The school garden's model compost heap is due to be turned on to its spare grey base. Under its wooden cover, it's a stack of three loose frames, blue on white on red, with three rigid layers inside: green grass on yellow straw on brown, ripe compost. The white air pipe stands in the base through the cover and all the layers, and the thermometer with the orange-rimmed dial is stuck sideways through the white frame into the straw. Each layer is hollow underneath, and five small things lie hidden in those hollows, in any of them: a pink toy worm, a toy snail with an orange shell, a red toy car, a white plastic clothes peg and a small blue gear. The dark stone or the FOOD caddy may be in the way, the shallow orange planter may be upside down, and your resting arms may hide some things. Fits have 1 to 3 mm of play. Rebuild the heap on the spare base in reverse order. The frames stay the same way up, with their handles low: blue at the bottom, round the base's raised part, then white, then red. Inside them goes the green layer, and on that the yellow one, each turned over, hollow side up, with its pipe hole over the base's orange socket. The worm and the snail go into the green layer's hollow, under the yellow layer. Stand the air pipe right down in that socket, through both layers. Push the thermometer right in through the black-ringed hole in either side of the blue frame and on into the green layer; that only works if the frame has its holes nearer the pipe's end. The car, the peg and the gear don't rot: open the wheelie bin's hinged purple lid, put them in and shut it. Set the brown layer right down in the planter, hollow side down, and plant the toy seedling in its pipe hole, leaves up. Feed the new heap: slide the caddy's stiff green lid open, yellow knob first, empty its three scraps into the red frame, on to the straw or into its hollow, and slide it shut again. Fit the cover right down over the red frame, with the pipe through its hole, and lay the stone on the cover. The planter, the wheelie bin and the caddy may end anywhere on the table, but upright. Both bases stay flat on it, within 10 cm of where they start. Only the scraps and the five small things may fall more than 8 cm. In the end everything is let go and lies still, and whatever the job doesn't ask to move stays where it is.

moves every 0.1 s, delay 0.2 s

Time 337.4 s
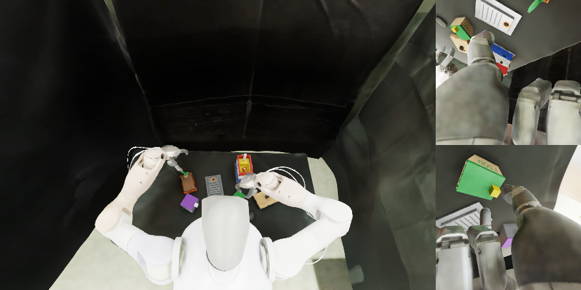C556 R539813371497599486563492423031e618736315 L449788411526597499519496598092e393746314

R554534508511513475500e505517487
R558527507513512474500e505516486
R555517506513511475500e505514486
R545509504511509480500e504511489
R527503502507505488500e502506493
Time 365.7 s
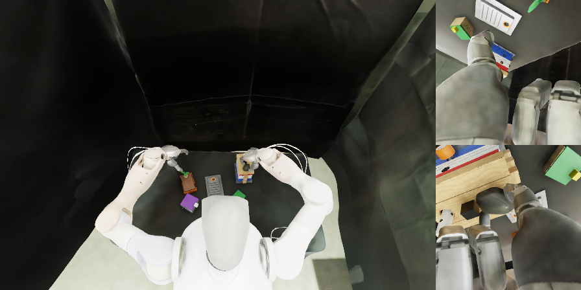C556 R544806411500600498555499417039e602727334 L449788411526597499519496598093e393746314

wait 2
R500502501
R500504501
R500504500
R500502500
R500503500
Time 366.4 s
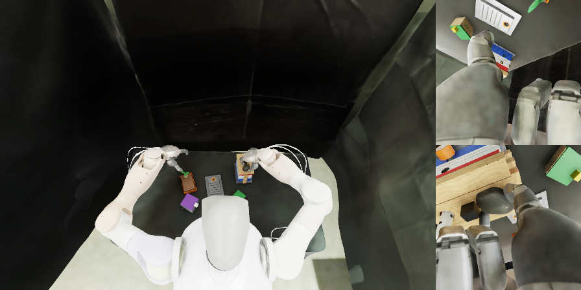C556 R544807411500600498555499417039e601728334 L449788411526597499519496598093e393746314

R500504500
R500504500500499500490
R500500500
R500500500
hold
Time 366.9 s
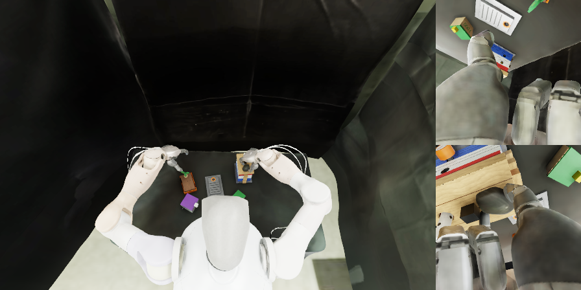C556 R543808411499600499556499417039e601728335 L449788411526597499519496598093e393746314

hold
R501500500500500500514
R501500500500500500507
R501500500500500500513
R502499500500500500509
R503499500500500500514
R503499501500500500510
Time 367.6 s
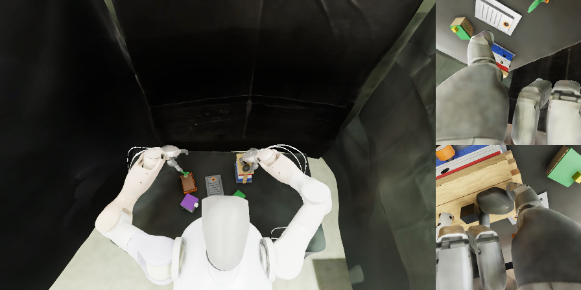C556 R544808411499600498556499417048e601728335 L449788411526597499519496598093e393746314

R502496501500500500505
R500492500
R500489500
R500486501
R500481501
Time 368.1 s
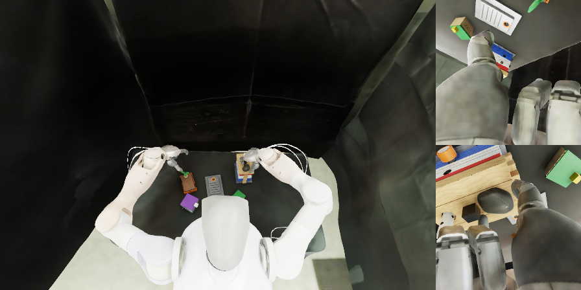C556 R545805411500600498556499417058e602726334 L449788411526597499519496598093e393746314

R500476500
R500471500500500501536
R500468501500500501536
R500467501501500500515
R499466501
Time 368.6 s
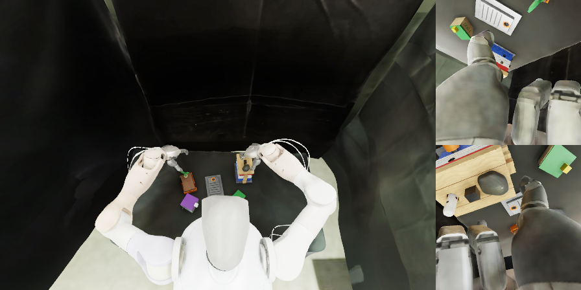C556 R545792411499600498556499417091e604722332 L449788411526597499519496598093e393746314

R499466500
R500466500
R500481501
R500495500
hold
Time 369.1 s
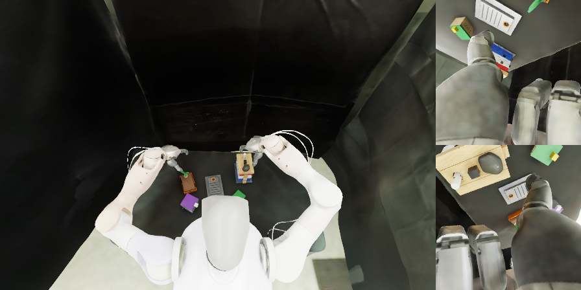C556 R545777412500600499556500417092e605716330 L449788411526597499519496598093e393746314

hold
hold
hold
hold
hold
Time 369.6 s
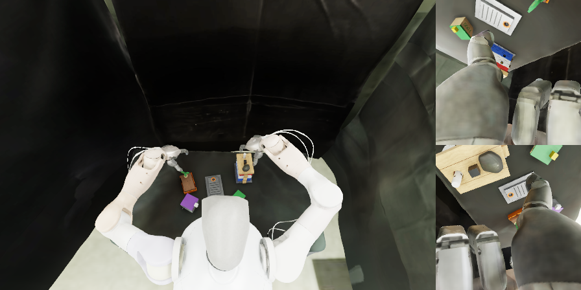C556 R545777411499600499556499417092e605716330 L449788411526597499519496598093e393746314

hold
hold
hold
hold
hold
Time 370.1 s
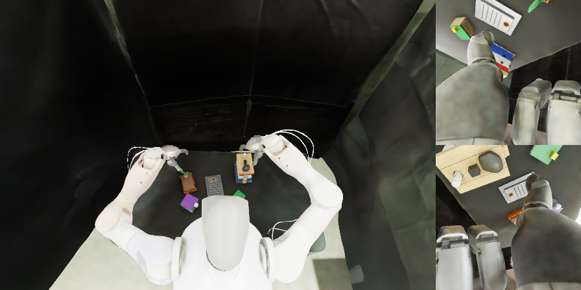C556 R545777411499600499556499417092e605716330 L449788411526597499519496598093e393746314

hold
hold
hold
hold
hold
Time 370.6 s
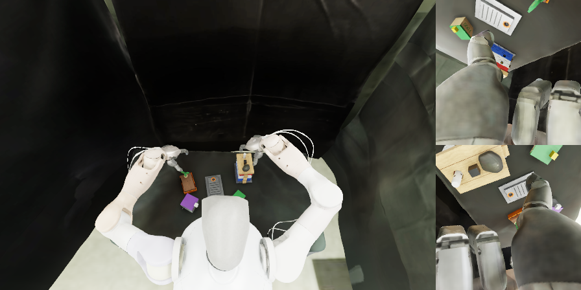C556 R545777411499600499556500417092e605716330 L449788411526597499519496598093e393746314

done
